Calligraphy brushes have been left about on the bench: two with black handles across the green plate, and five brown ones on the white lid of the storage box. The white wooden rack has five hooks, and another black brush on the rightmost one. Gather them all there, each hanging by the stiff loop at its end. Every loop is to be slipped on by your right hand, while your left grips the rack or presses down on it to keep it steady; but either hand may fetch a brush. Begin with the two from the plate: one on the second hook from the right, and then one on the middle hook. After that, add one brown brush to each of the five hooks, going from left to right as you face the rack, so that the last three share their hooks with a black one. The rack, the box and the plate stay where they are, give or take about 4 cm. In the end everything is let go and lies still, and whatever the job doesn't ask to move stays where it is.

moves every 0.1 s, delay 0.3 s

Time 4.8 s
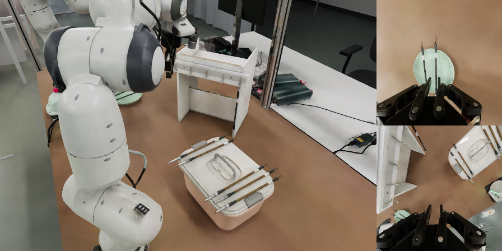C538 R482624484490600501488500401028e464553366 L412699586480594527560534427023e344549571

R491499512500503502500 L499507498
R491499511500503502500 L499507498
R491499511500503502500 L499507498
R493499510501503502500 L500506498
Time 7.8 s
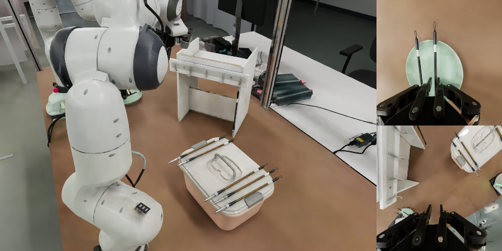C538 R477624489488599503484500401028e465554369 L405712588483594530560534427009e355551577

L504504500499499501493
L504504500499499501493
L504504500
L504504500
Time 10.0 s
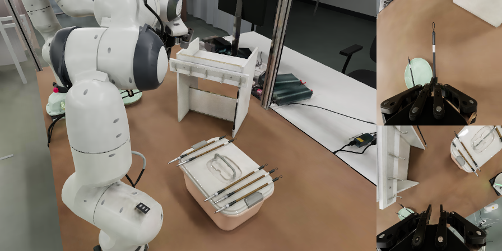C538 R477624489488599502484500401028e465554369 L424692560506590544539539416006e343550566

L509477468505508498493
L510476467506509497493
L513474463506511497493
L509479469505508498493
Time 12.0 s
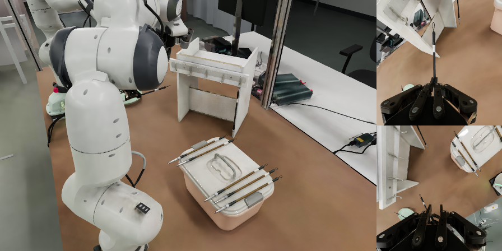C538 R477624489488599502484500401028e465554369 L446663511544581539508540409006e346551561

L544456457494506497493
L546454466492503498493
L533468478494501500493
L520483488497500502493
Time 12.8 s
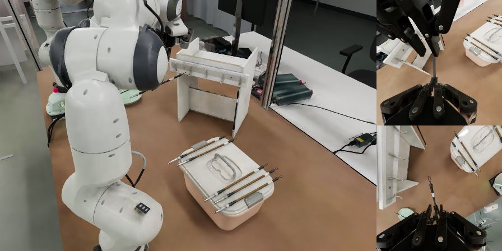C538 R477624489488599502484500401028e465554369 L466642493555579525503529404006e354552562

L498500498
L498500498
L497501498
L496501498
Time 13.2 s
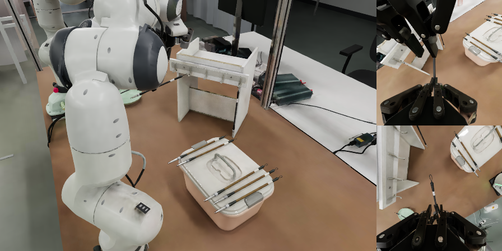C538 R477624489488599502484500401028e465554369 L466643493555580525501529404006e355552562

L496501498
L497500499
hold
hold
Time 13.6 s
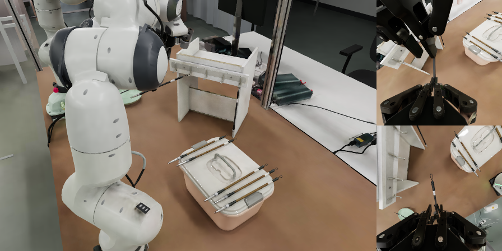C538 R477624489488599502484500401028e465554369 L466643492553581526501530405006e356553561

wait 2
R503509501499499499500
R505517501
R506519502
R508521504
R508520505500499499500
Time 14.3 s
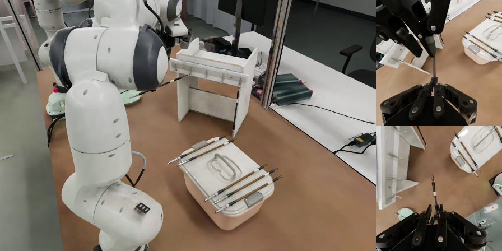C538 R477626488487599501484499401028e465554369 L465643492553581526501530405006e356553561

R508518506
R507515507
R508513507
R508512507
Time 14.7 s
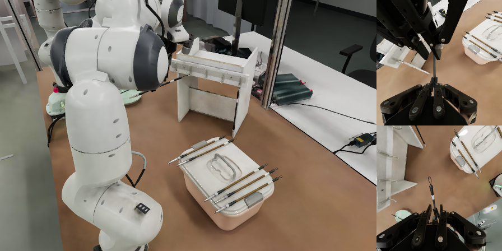C538 R478631488487599500485499401028e465554369 L465643492553581526501530405006e356553561

R508512506
R507510506
R507509506
R507509507
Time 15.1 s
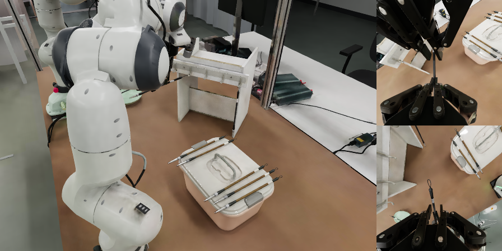C538 R479633488487599500485498401028e466555370 L465643492553581526501530405006e356553561

R506508507
R505507507
R504505507501499499472
R504504507501499499472
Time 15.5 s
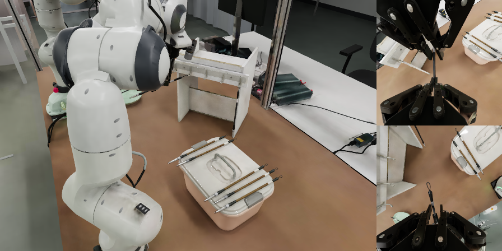C538 R480635487487599500485498401028e466555370 L465643492553581526501530405006e356553561

R504504507500499499475
R503505502499500499486
R502504500498500499493 L500501502
R503504500498500499494 L500501502
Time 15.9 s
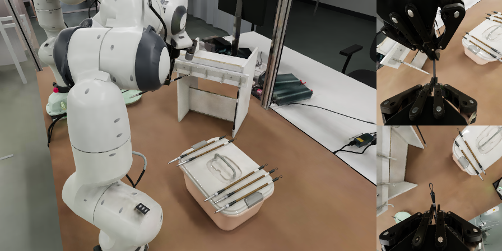C538 R481635489488599503486501401007e466555370 L465643492553581525500530405006e356553561

R503503500498500499493 L501500502
R502502499
R502502498
R502501498
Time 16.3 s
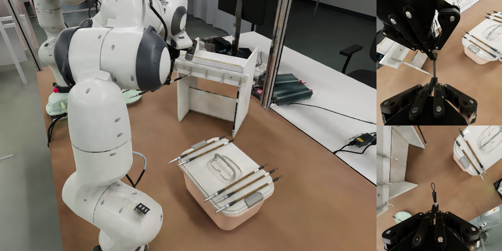C538 R481636490488599502486500401006e466555370 L465643492553581525500530405006e356553561

R502501497
R501501497
R501500497
R501500497
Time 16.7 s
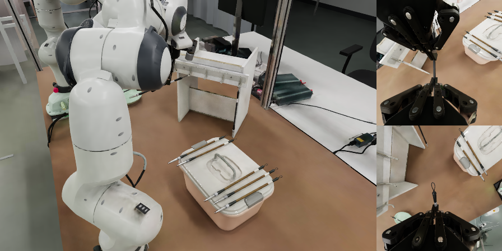C538 R481636490488599502486500401006e467555371 L465644492553581526501530404007e356553561

R501500497
R501500497
R501500497
R501500497
R501500497
R501500497 L500499500500500499516
R501500497 L500499500500500499516
R501500497 L500499500501500499516
R500499498 L500500501501500500513
R497497501 L500503500
R495495502 L499505500
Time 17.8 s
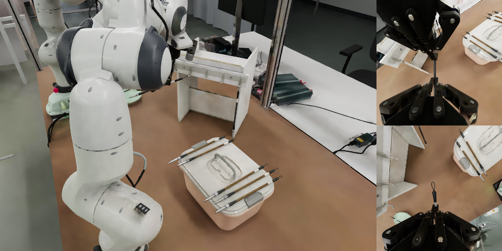C538 R482637489489599500486498401006e467555371 L465643492553581526502529404019e356553561

R495495502 L500506500
R496495502 L500506500
R497496502 L500506499
R498496501 L501505498
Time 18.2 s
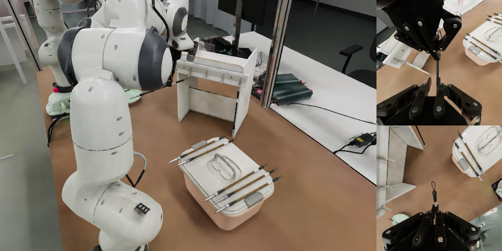C538 R482637489489599500486498401006e467556372 L465642492554580526502530405023e355552561

R499497500 L501504498
R500498500 L501502497
L501491499
L501480501499501500500
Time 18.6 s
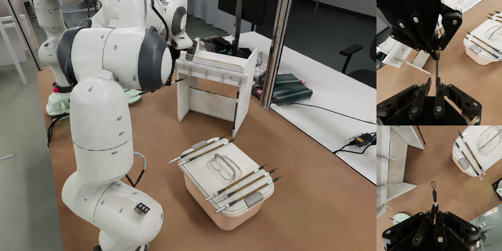C538 R482637489489599500486499401006e467556372 L465643493553580527502531405023e355553561

R514504499503497501494 L509469508498501500500
R527508499505494502494 L515461517497501500500
R536511499507491502494 L518460521497501501500
R544516495507491505494 L522461526496501500500
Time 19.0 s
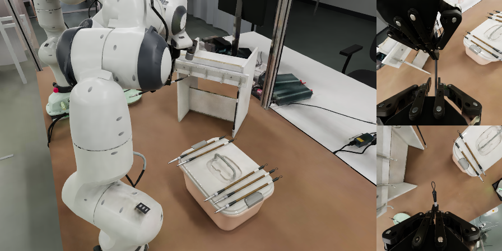C538 R482636489489599500486499401006e467555371 L466641493553580526501530405023e355552562

R545518495508492508494 L524464526496502501500
R546518496509494510494 L524468524495502501500
R534515499508495508494 L517476516495502501500
R532516501510493506494 L519477516495503501500
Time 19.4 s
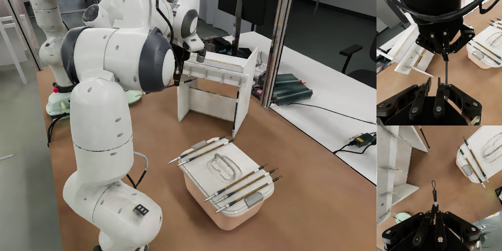C538 R495638488483598506492505400006e470556371 L474630502553581525501529404023e352551563

R531516502512490504494 L521476517494503501500
R534517501513488503494 L525474520494503501500
R533517500514487500494 L529473524493503501500
R530517500514487498494 L531473525493503501500
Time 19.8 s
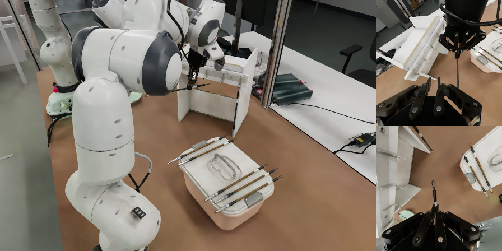C538 R505641487476596513495512401006e473556370 L479625508553582523500527404023e351551564

R525516500514487496494 L531475525493503501500
R519514500514487493494 L532477525493504501500
R516512499514487491494 L534480524492504501500
R514510497513487491494 L535483522492504501500
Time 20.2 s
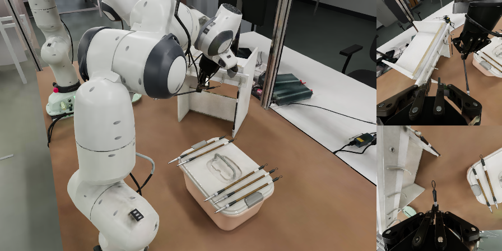C538 R514644487474594522507524403006e475556369 L488619517552583520499524403023e351551566

R512508495512487490494 L537488523491504501500
R511507494512488489494 L539491523491504501500
R510507494512488488494 L539493523490504501500
R509507493512488488494 L540498523490505501500
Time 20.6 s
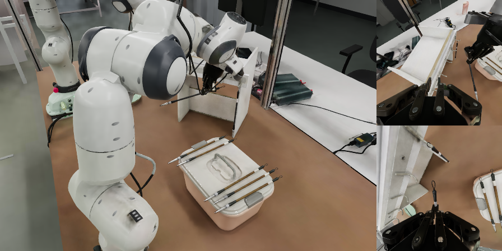C538 R519647488478593531520535409006e475555368 L497614527552584516497520402023e354551568

R508507493511488487494 L541502523490505501500
R508506493511488487494 L541504522491505501500
R507506494510488486494 L540510521491504501500
R507506494510488486494 L539514520491504500500
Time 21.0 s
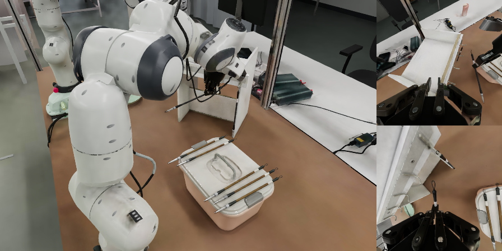C538 R522648488483591539533542416006e473554365 L506614537551586509494514401023e360553571

R506506494510488486494 L538517518491504500500
R506506494510487485494 L536522517491504500500
R507506494510486484494 L534526515491504500500
R506505494508488486494 L529523511492503499500
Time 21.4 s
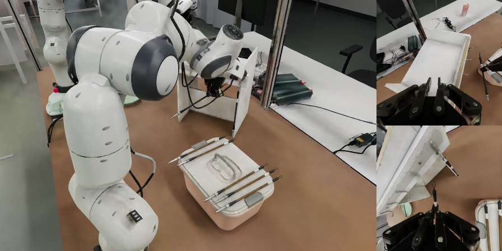C538 R524649489489588546547546425006e471553364 L516619546549587504492509401023e368556575

R506505495509487484494 L524522507493503499500
R507505495510485482494 L520521504494503499500
R508506496510484479494 L515516501495502498500
R508506495510483478494 L512513499496501498500
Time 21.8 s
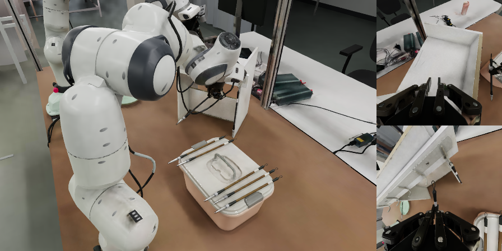C538 R526650489494584553561546435006e470553363 L523629552548588498490504401023e375559579

R508506496509483477494 L509509498497501498500
R508506496509483477494 L506507498497501498500
R509506497508483476494 L505506499
R510507499507483476494 L504506499
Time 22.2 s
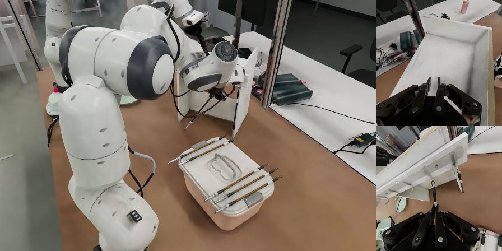C538 R528651490499578562578540452006e469553363 L526636552548588495489501401023e378561580

R511508501506482476494 L503507500
R513509503505482476494 L502508500
R514509505503486479494 L502510500
R515508508501490483494 L502511500
